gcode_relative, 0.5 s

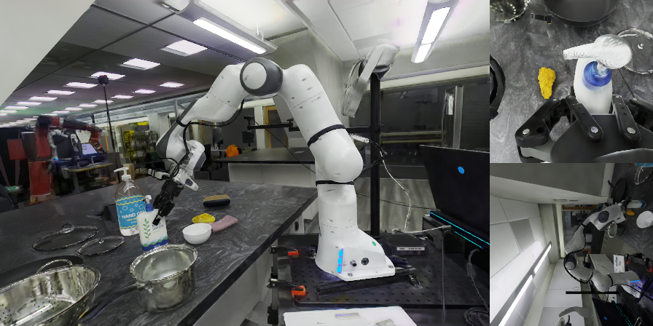R 656 -92 116, 46 43 -78, 70 -72 1, 46. Camera 184 736 443, 12 -98 -15, -99 -11 -8

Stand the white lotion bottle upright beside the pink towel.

G91 G1 X-72.9 Y-83.9 Z43.4 A0.1 B0.0 C30.2 S5.7
